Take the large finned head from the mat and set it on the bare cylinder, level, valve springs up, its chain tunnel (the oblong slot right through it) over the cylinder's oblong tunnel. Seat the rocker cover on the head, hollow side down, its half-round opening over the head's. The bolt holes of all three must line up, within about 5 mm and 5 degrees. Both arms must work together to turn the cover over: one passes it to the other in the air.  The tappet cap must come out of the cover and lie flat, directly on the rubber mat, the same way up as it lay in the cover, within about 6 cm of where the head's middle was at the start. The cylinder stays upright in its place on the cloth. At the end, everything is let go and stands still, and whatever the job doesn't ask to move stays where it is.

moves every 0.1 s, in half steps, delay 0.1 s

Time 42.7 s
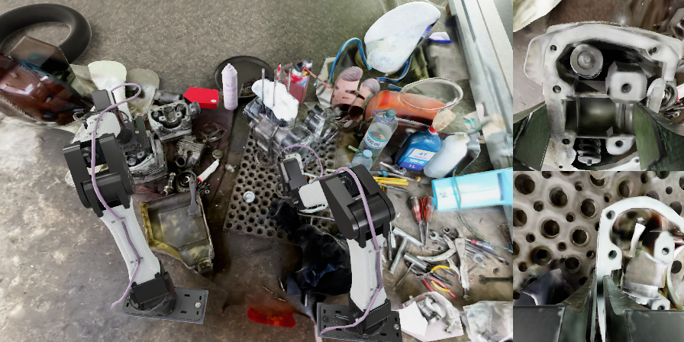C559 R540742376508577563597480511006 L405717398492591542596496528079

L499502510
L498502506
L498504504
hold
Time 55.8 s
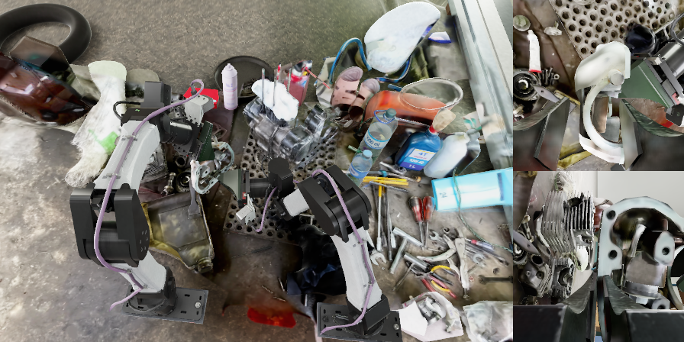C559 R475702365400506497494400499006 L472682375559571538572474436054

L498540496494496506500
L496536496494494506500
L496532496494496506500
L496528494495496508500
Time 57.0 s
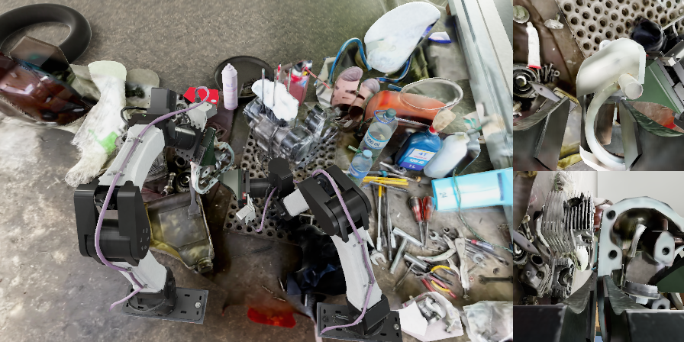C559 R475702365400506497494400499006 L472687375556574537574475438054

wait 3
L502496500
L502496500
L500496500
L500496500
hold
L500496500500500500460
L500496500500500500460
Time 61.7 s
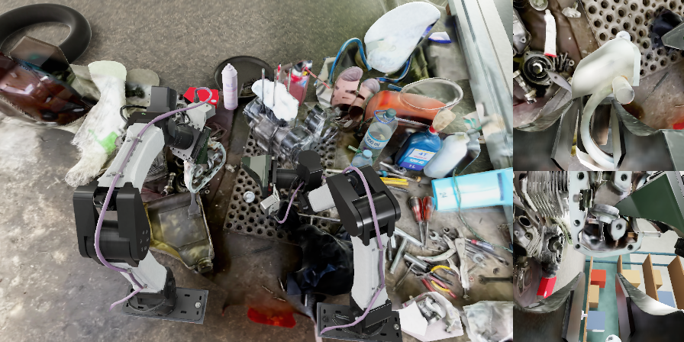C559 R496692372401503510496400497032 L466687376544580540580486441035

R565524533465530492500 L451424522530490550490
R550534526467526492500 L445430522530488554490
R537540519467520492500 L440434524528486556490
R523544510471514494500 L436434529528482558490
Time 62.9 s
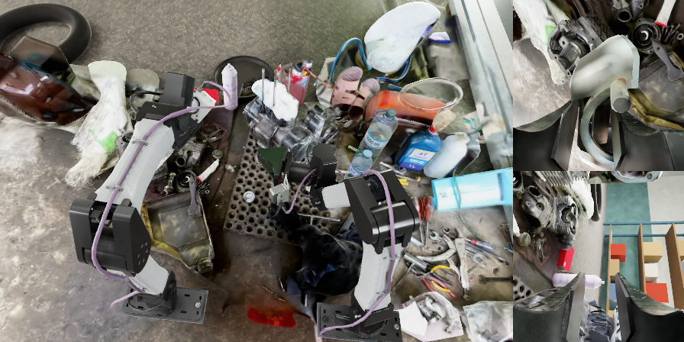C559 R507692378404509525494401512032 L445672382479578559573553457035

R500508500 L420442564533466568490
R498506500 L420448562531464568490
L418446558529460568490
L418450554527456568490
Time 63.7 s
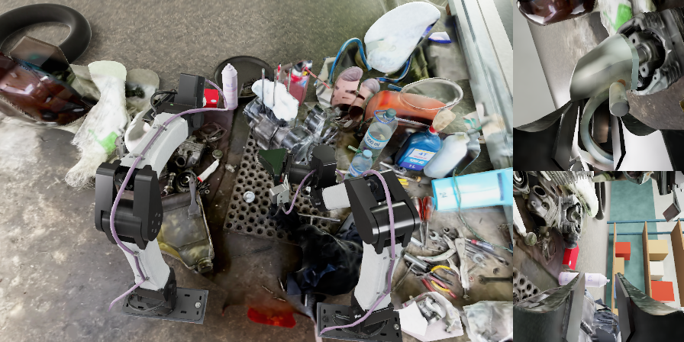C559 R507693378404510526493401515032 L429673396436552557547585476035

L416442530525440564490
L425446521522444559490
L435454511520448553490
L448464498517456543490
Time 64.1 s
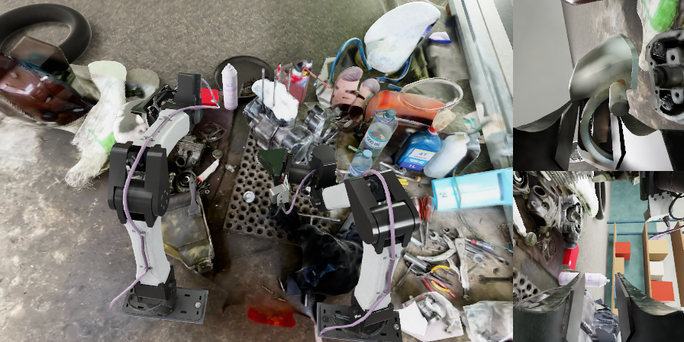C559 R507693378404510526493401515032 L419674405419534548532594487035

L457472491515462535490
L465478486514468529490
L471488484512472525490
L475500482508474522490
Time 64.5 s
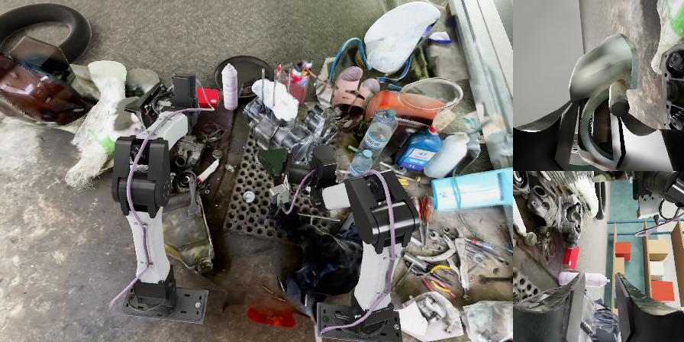C559 R507693378404510526493401515032 L414675408413524544524597494035

L476516476503474520490
L480530471499476518490
L484536469497476516490
L486534469499478516490
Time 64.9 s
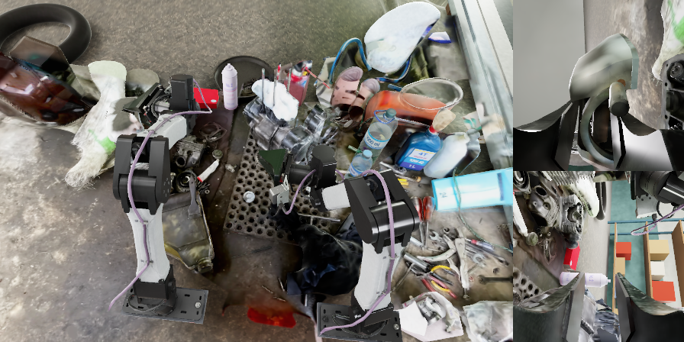C559 R507693378404510526493401515032 L411678409412522543522597497035

L488530471501478516490
L488526469501478516490
L488522469501478516490
L488520469501478516490
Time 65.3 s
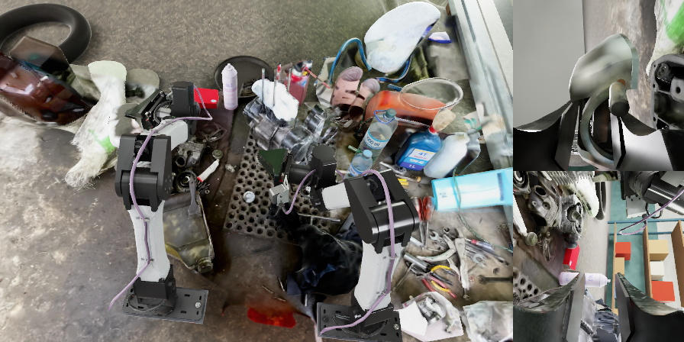C559 R507693378404510526493401515032 L411684409412521543522597496035

L490512469501478516490
L490510469499478514490
L490510467499478514490
L489512465499478514490
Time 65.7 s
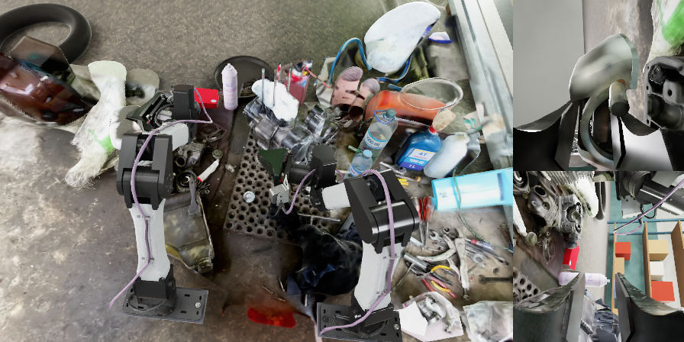C559 R507693379404510526493401515032 L411687409412521543522598497035

L489514465499478514490
L489516465499478514490
L490512467499478514490
L490506467499478514490
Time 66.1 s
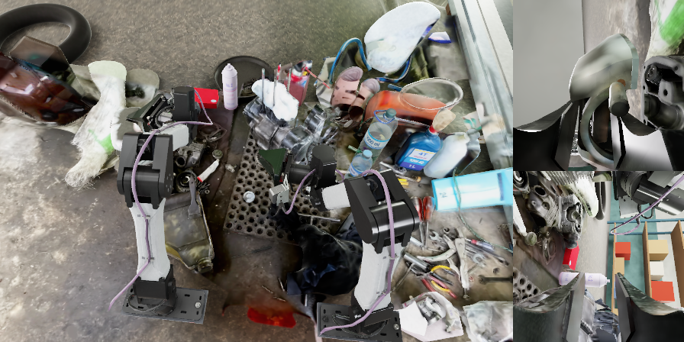C559 R507693379404510526493401515032 L411688409412521543522598496035

L490502467501478514490
L490500467501478514490
L489500465501478514490
L489500465501478514490
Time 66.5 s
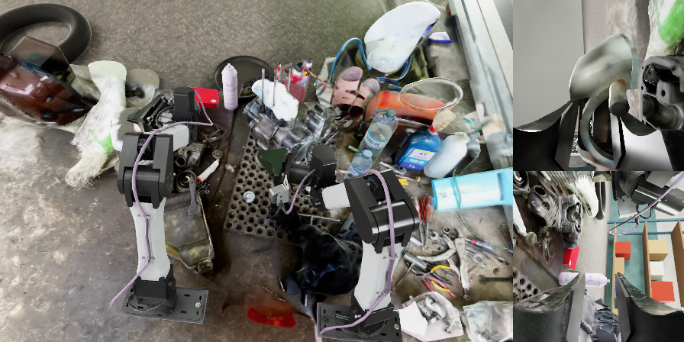C559 R507693379404510526493401515032 L411689409412521543522598497035

L490500467499478514490
L490494471499480512490
L492488476501484510490
L495486480501488508490
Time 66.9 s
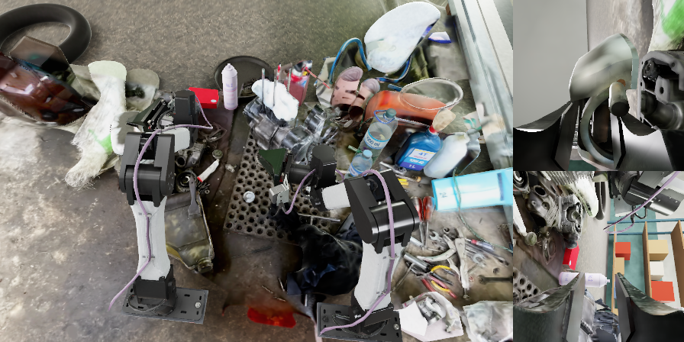C559 R507693379404510526493401515032 L410690407409518539518598497035

L497488484500490506490
L497494490498494502490
L500498496
hold
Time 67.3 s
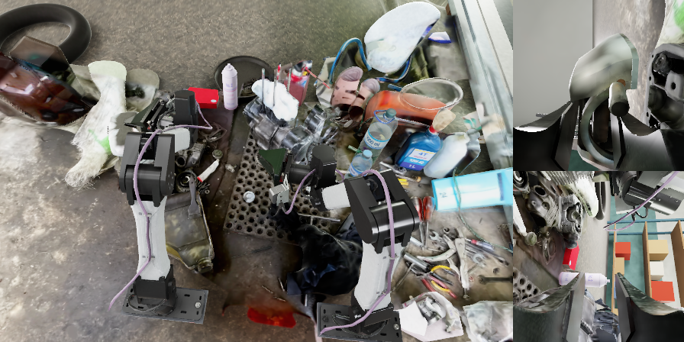C559 R507693379404510526493401515032 L409689405407514534515599499035

hold
hold
hold
hold
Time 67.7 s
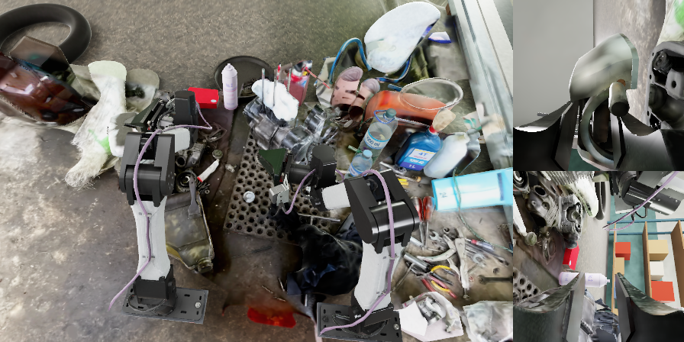C559 R507693379404510526493401515032 L409689405407515533515599498035

L500496504
L500496504
L500494506
L500494506
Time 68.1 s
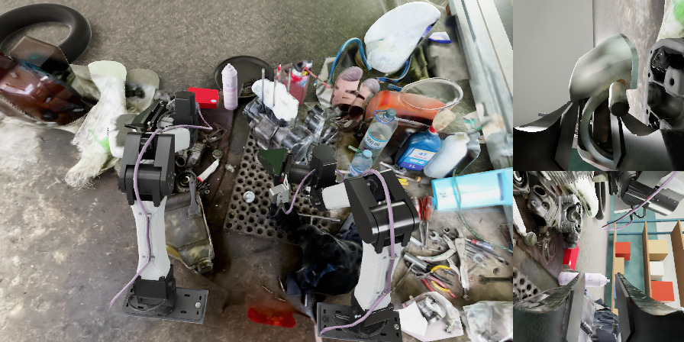C559 R507693379404510526493401515032 L409690404407515533515599497035

L500494506
L500496506
L502500506502500500490
L502510504502496502490
L502518502500494502490
L504532500496490502490
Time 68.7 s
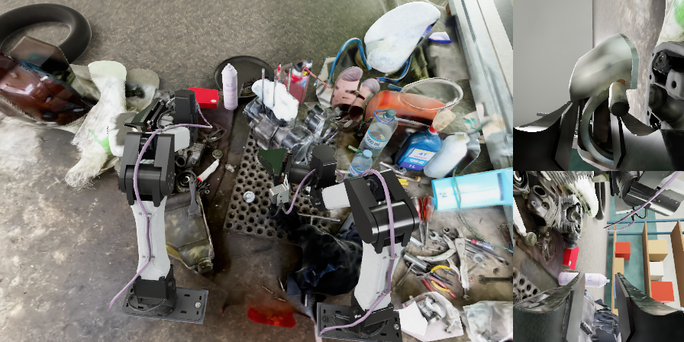C559 R507693379404510526493401515032 L409689405407515533515599499035

L504546496492486505490
L505548490490484505490
L505546484488484505490
L505536482490486507490
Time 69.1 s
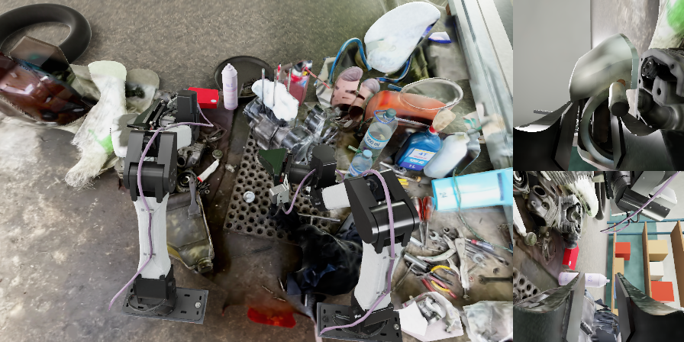C559 R507693379404510526493401515032 L409693407406516530516599499035

L505528482492488507490
L503526482494490506490
L503524484494492506490
L503524484495492508490
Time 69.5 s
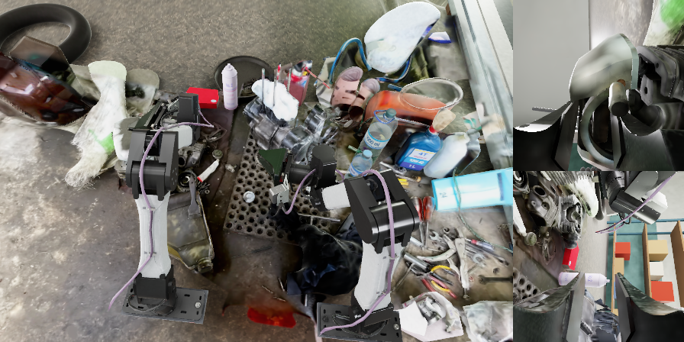C559 R507693378404510526493401515032 L409697407405516528517599499035

L505526486495492508490
L505528486495492508490
L503528484493492509490
L503524484494492506490
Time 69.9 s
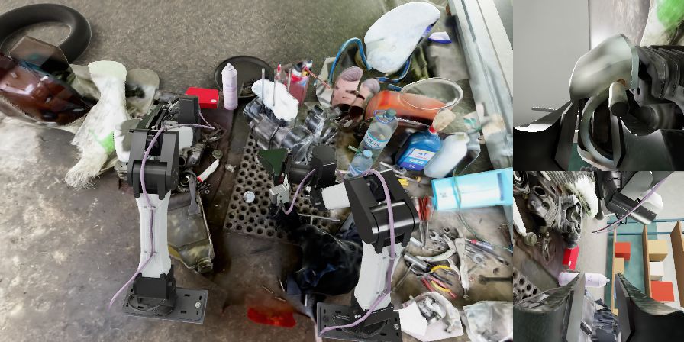C559 R507693378404510526493401515032 L409699407405517528517599498035

L503522484496492506490
L503522484497492508490
L503524484495492508490
L503524484495492508490
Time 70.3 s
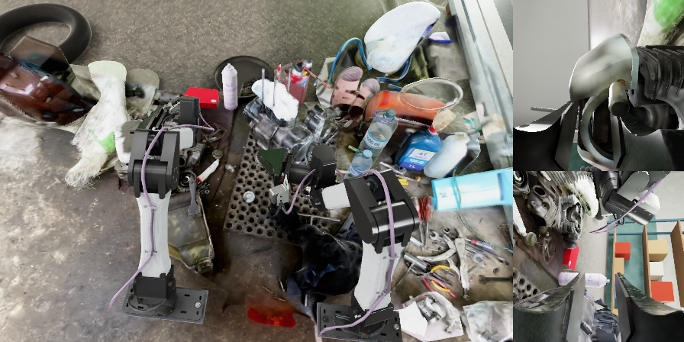C559 R507693378404510526493401515032 L409700407405517528517599498035

L505520484495492508490
L505514484495492508490
L503512482495492508490
L503512482495492508490
L503514482495492508490
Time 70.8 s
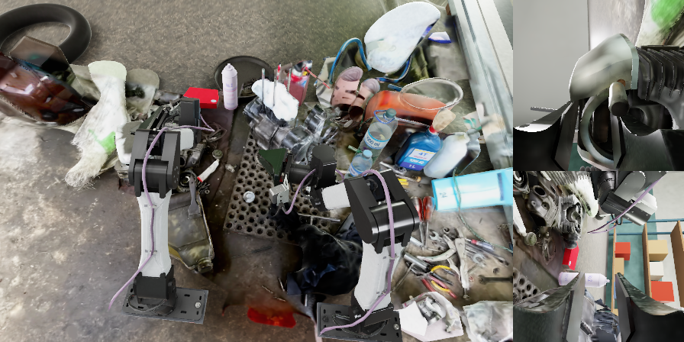C559 R507693379404510526493401514032 L409701407405516527516599498035

L503512484494494506490
L501512486494496504490
L503510490
L504510494
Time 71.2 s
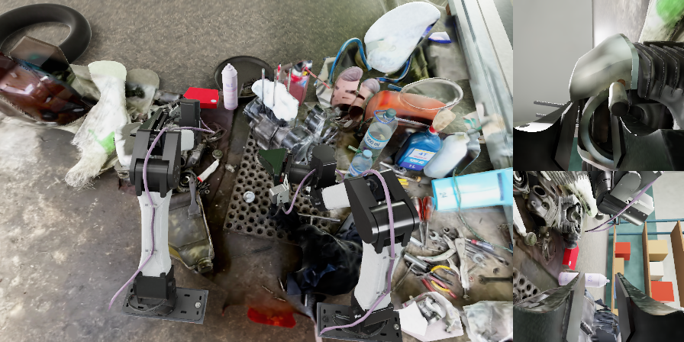C559 R507693379404510526493401514032 L409702405404514524514599498035

L502510496
L502508496
L502508498
L502506500
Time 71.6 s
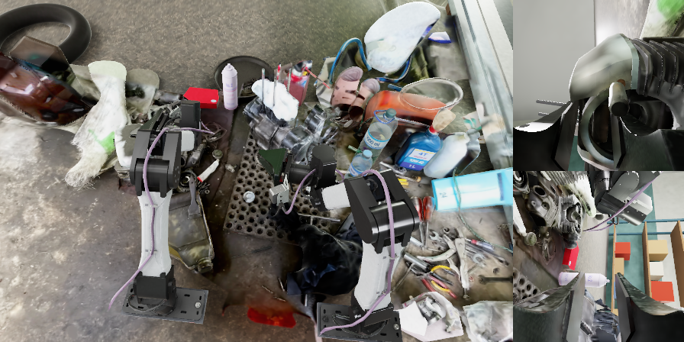C559 R507693379404510526493401514032 L409702404404513524513599497035

L502506500
L502504502
L502506500
L502504500
L502504502
L502504500
L502504500
L502504500
L500504500
L500508502500502498518
L500510500500502498518
L500510502500502498517
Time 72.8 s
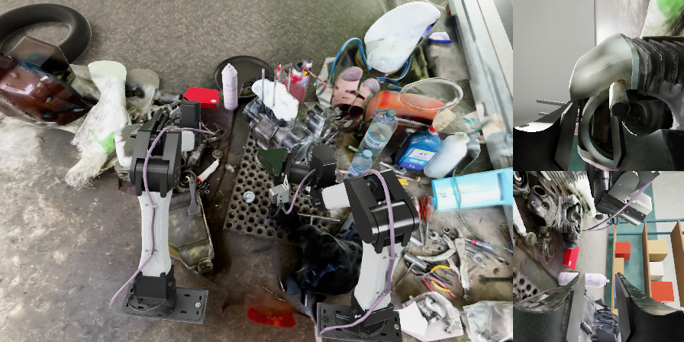C559 R507693379404510526493401514032 L409702404404513523512599497043

L498510504
L502510506
L506510506
L521510507498504496500
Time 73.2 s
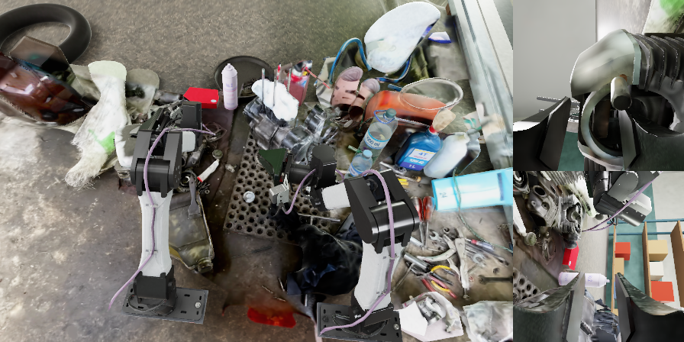C559 R507693379404510526493401514032 L410702403403512522512599498052

L530508504496504496500
L542506505496504496500
L551500506498504496500
L550496500498506496500
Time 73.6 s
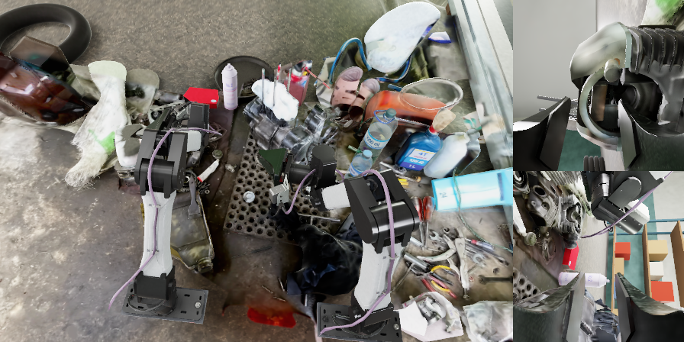C559 R507693379404510526493401514032 L416702403403511523511599499052

L545496491494510496500
L536486475490518497500
L528466468492526497500
L521434464498536494500
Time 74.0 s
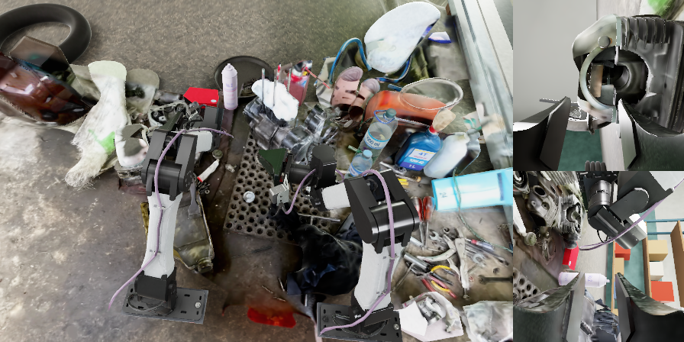C559 R507693379404510526493401514032 L424703399405511528510599494052

L524404478509546489500
L524400494513550487500
L526408504513550489500
L521434517509544491500
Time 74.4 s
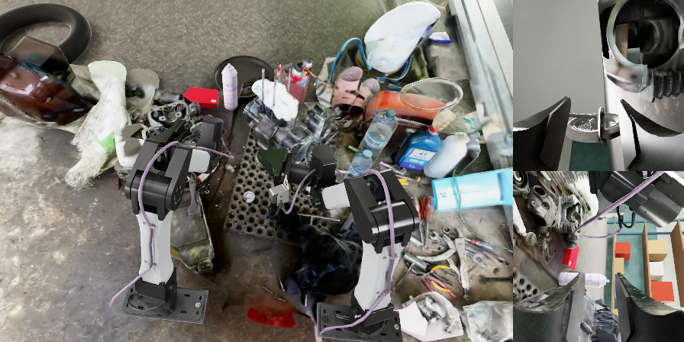C559 R507693379404510526493401514032 L427692389410512542509599491052

L520454521504538494500
L514470527502530494500
L512480529502524494500
L510484529504520494500
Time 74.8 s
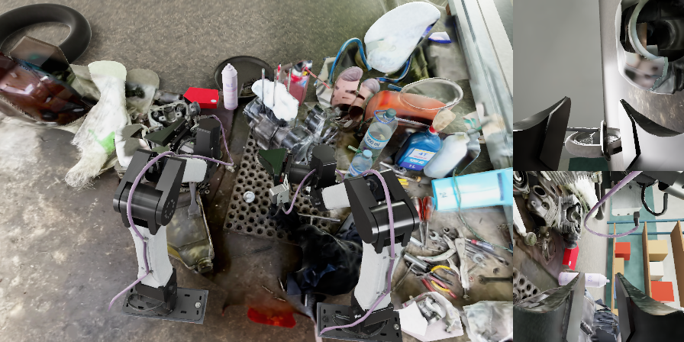C559 R507693379404510526493401514032 L429686387415512551509599492052

L508486527504518494500
L508486526504518494500
L508486526504518494500
L506488522504516496500
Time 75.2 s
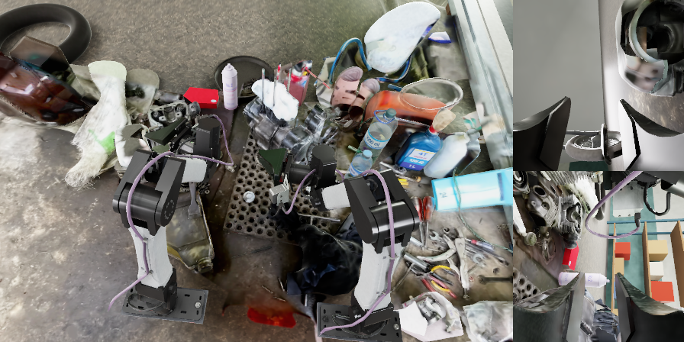C559 R507693379404510526493401514032 L429686388416513553510599491052

L505492518504512496500
L503498514502508498500
L501502508
L498502504
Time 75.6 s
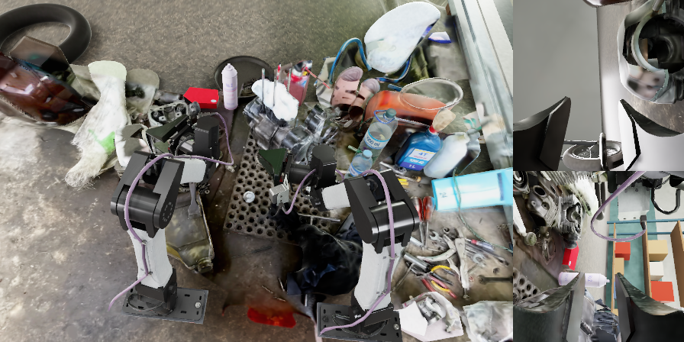C559 R507693379404510526493401514032 L430684391420513558511599492052

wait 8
L498506502498496500500
L496510506498492500500
L493522517498484500500
L490532525498474500500
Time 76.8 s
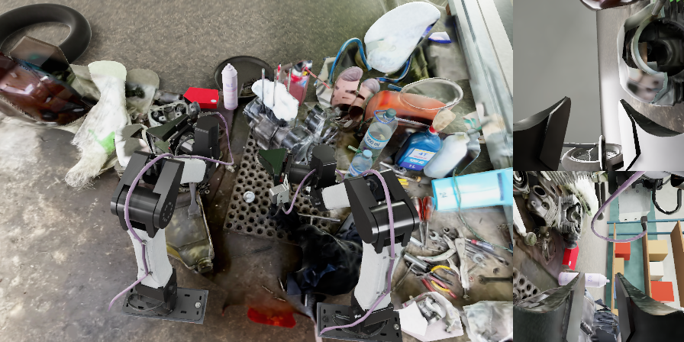C559 R507693379404510526493401514032 L430684392420513559512599493052

L486548533496464500500
L480556532494458502500
L478560528494454502500
L475558518492454505500
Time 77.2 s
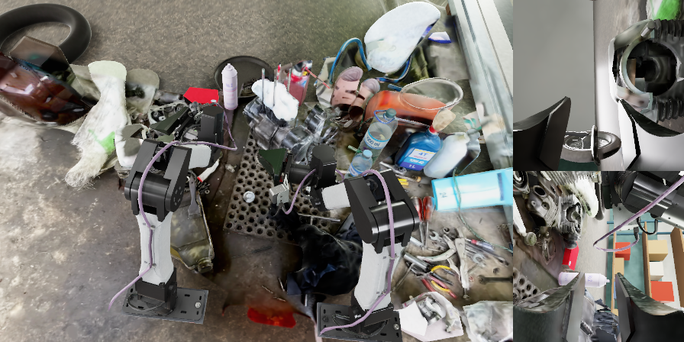C559 R507693379404510526493401514032 L430689400414514548514599497052

L480548501490464505500
L479544489488470507500
L479540483487474509500
L479534487487476509500
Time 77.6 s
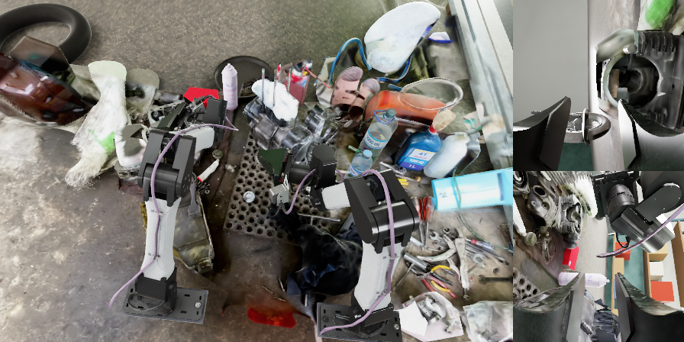C559 R507693379404510526493401514032 L428695405408516535518598501052

L477532484487480511500
L476526480487484511500
L476522480487488513500
L479516485489490513500
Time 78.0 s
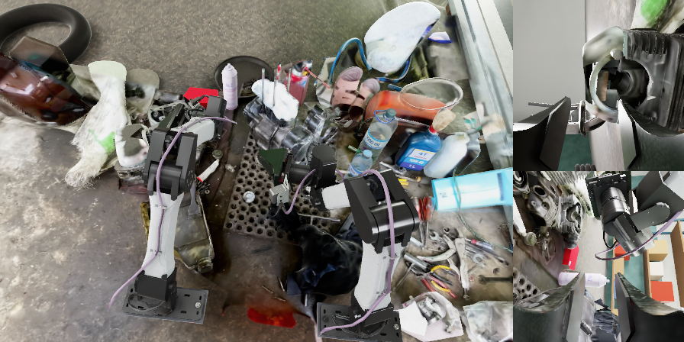C559 R507693379404510526493401514032 L426699405406517529518598501052

L479516489491492511500
L483514489491494511500
L485516489491494511500
L485518489489494511500
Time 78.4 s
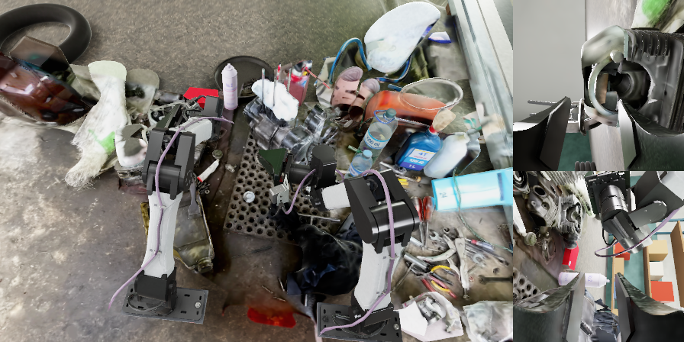C559 R507693379404510526493401514032 L424700405405517527518598501052

L487514489489494511500
L489514489489494511500
L491516489489494511500
L491516487489496511500
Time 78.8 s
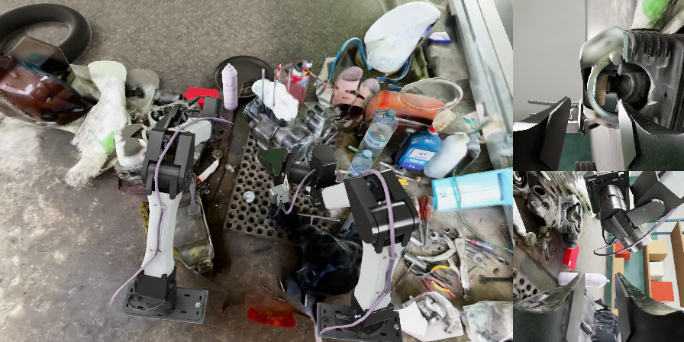C559 R507693379404510526493401514032 L423700405405517527518598501052

L491516487489494511500
L493514488491496509500
L495508492492496507500
L498498496496498504500
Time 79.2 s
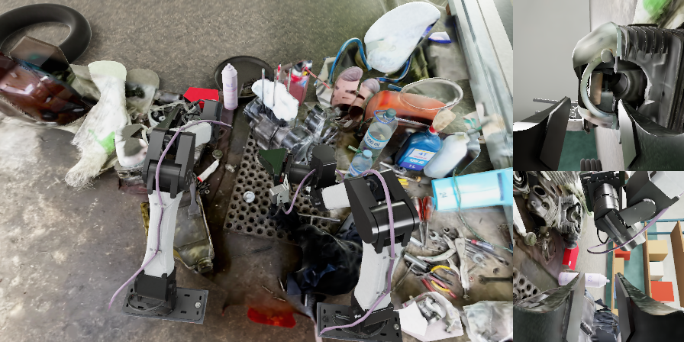C559 R507693379404510526493401514032 L423702404404515525515599498052

L500494498
L500494500
hold
hold
